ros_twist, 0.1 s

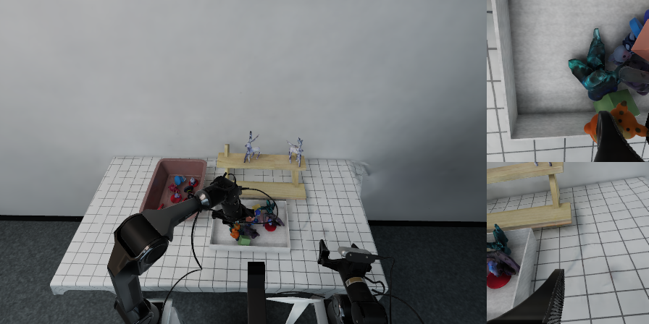R 169 -307 148, 92 -5 -38, -10 -99 -11, 100. L 269 23 114, -1 -14 -99, -3 -99 14, 29. Camera -103 14 882, 66 -2 -76, -2 -100 1

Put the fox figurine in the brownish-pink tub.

right_twist: {linear: {x: 0.000, y: 0.000, z: 0.000}, angular: {x: 0.00, y: 0.00, z: 0.00}}
right_gripper: {position: 0.100}
left_twist: {linear: {x: 0.005, y: 0.000, z: 0.103}, angular: {x: -0.03, y: -0.01, z: 0.02}}
left_gripper: {position: 0.001}
